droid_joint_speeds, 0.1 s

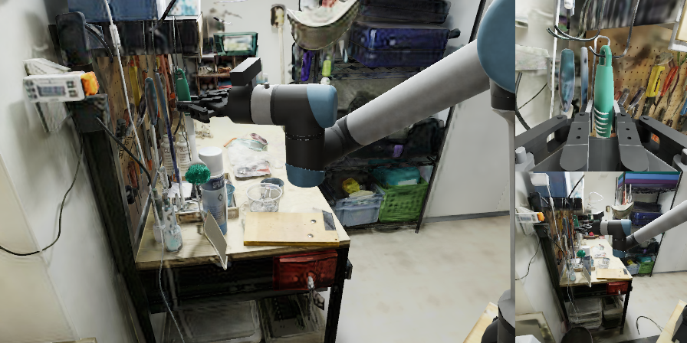R joints -181 -74 112 -214 -65 -9, 662 227 416, 91 40 -6, 41 -90 12, 19. Camera 88 599 595, 63 -63 -46, -71 -70 -3

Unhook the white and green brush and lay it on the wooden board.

[0.02, -0.02, 0.01, 0.01, -0.02, 0.00, 1.00]
